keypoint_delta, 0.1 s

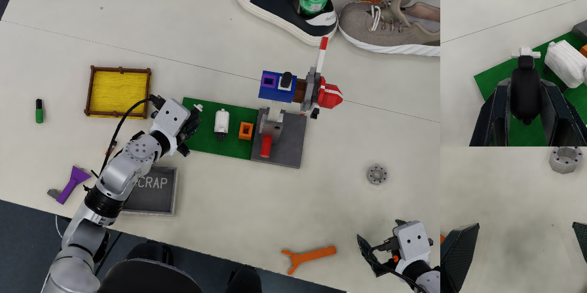R 311 909 104, -30 62 72, 94 5 35, 82. L -56 893 334, 56 51 66, 76 0 -65, 21. Camera 947, 0 96 29, 100 0 0

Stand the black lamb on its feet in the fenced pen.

L500500500492500506508500493
